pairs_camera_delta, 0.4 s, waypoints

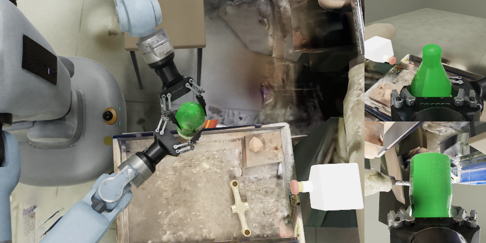R 31 -10 953, 70 -65 30, -70 -70 13, 79. L 28 -1 892, 43 81 41, -86 50 -9, 74. Camera 1656, 0 -18 -98

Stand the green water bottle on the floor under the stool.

R: position x=+0 y=+0 z=+0 grip=+25 | L: position x=+1 y=+0 z=+1 grip=-41
